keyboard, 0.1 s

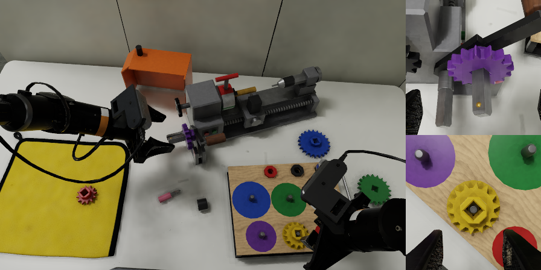R 204 581 133, -21 96 19, 69 0 73, 41. L -85 578 347, 80 57 18, 28 -9 -95, 78. Camera 708, 0 86 51, 100 0 0

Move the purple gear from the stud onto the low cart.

L> d4 f4 i1 x1
